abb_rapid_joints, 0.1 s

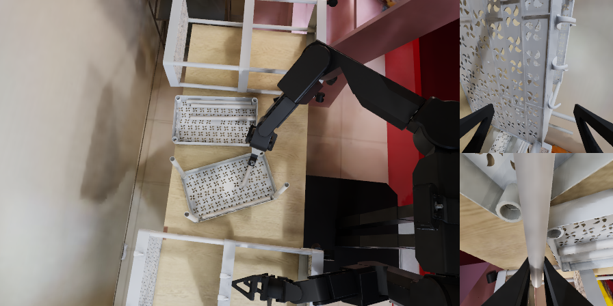R joints -73 36 117 -79 -63 19 74, 413 -289 64, -8 -43 -90, 97 -25 3, 15. L joints 3 5 8 120 78 53 -16, 441 232 191, 92 0 -38, 38 1 92, 99. Camera 494 122 1285, 3 -26 -97, -99 -11 0
T_ROB_R: MoveAbsJ [-73.1,36.0,117.2,-78.6,-63.3,19.1,74.0], vmax, fine, tool0;
T_ROB_R: g_MoveTo 15.4;
T_ROB_L: MoveAbsJ [2.7,4.6,8.2,119.5,77.8,53.1,-15.6], vmax, fine, tool0;
T_ROB_L: g_MoveTo 98.8;

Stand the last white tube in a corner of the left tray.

T_ROB_R: MoveAbsJ [-73.8,42.9,114.3,-86.4,-60.9,14.8,68.1], vmax, fine, tool0;
T_ROB_R: g_MoveTo 0.0;
T_ROB_L: g_MoveTo 99.6;
